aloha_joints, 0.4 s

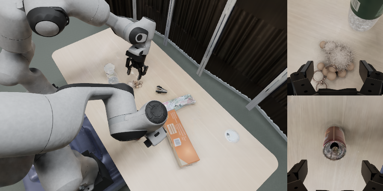R joints 2 -26 -14 -167 12 136 20, 312 -265 164, -3 26 -96, -100 -9 0, 75. L joints -35 31 23 -110 -30 110 116, 487 60 89, -45 -19 -88, -39 92 0, 64. Camera 168 -505 923, 30 43 -86, 83 -56 1
[-0.618, 0.536, 0.393, -1.912, -0.521, 1.925, 2.033, 0.75, 0.032, -0.459, -0.247, -2.914, 0.213, 2.379, 0.349, 0.88]

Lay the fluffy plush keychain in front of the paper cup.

[-0.622, 0.530, 0.397, -1.926, -0.512, 1.945, 2.041, 0.76, 0.026, -0.461, -0.241, -2.916, 0.210, 2.381, 0.352, 0.88]
